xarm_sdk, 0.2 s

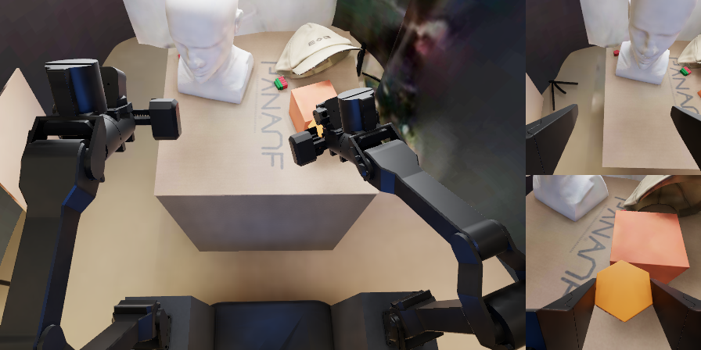R 398 -102 127, 68 28 -68, 38 -93 0, 45. L 355 247 273, 77 0 -64, -1 -100 0, 86. Camera -8 24 785, 41 0 -91, -1 -100 -1
right.set_servo_cartesian([397.8, -102.0, 127.2, -179.8, -47.4, 21.9])
right.set_gripper_position(445)
left.set_servo_cartesian([354.9, 247.0, 273.1, -179.9, -50.1, -0.5])
left.set_gripper_position(850)

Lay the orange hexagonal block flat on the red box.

right.set_servo_cartesian([360.0, -161.2, 117.1, -179.7, -47.4, 14.2])
right.set_gripper_position(395)
left.set_servo_cartesian([354.8, 247.0, 273.4, -179.9, -50.3, -0.5])
